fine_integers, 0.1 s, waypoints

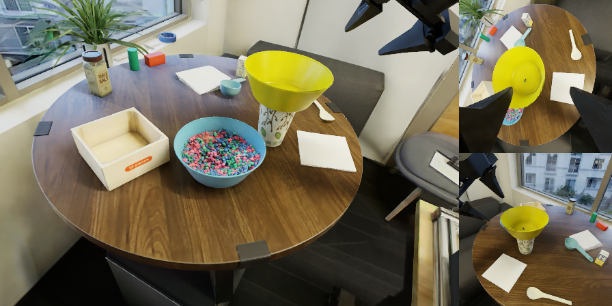R 448 -11 262, 55 -22 -80, -77 -50 -40, 78. Camera 425 509 397, 32 -67 -67, -86 -51 10
44774,-1105,26178,-24553,15094,-9382,7805

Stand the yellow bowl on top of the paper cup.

done
